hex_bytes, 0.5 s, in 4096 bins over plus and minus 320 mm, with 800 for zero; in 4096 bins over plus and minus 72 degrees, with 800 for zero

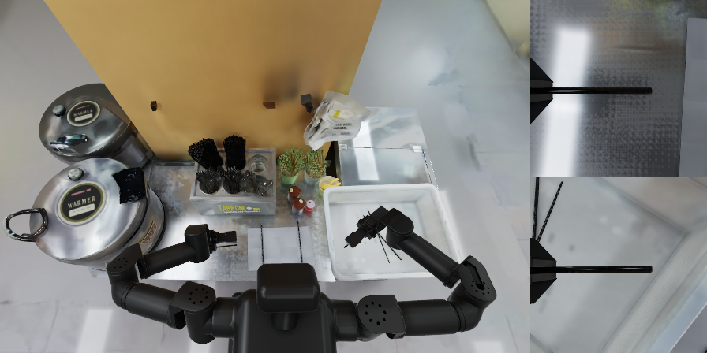R 406 1196 314, 5 100 3, -60 0 80, 6. L -264 1309 277, 0 100 0, 11 0 -99, 6. Camera 1380, -1 90 44, 100 2 0

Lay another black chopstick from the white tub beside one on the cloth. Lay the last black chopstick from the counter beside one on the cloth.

ABB9657887DE8274A7FFF99A84C8097F9807BF2FFF
